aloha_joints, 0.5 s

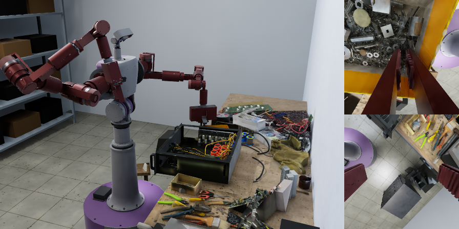R joints 80 26 -27 -108 125 113 2, 262 -470 413, 26 -1 -97, 64 -75 18, 92. L joints 5 68 2 -97 -85 87 -17, 471 179 32, 0 0 -100, -85 -52 0, 6. Camera 946 -1676 835, -32 88 -34, 94 34 0
[0.079, 1.180, 0.029, -1.701, -1.488, 1.526, -0.296, 0.07, 1.392, 0.446, -0.474, -1.888, 2.182, 1.969, 0.043, 1.00]

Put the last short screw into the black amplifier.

[0.083, 1.178, 0.033, -1.700, -1.488, 1.524, -0.301, 0.07, 1.392, 0.446, -0.474, -1.888, 2.182, 1.969, 0.043, 0.99]
